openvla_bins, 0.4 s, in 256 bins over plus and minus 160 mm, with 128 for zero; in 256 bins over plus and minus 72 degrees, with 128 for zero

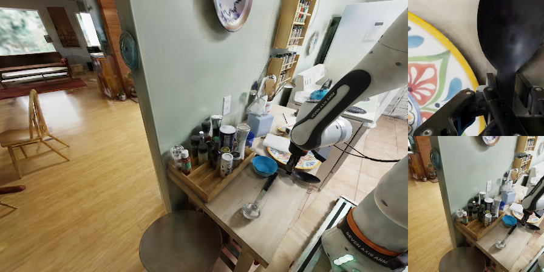R 414 165 733, 4 84 53, -70 41 -59, 29. Camera 568, 0 -82 -57

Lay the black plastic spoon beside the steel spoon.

128 128 129 128 128 128 0
